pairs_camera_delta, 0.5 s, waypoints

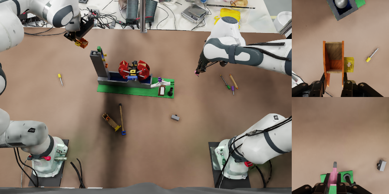R 311 -155 1053, -13 51 85, -18 83 -52, 15. L -401 -342 1024, -22 28 93, -54 76 -36, 32. Camera 1092, 2 -44 -90

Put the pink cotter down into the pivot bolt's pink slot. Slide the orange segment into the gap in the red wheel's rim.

R: position x=-80 y=+0 z=-17 rotation rx=+5.0 ry=-16.7 rz=+6.5 grip=-14 | L: position x=+51 y=+2 z=-72 rotation rx=-1.9 ry=+0.8 rz=-4.9 grip=-32
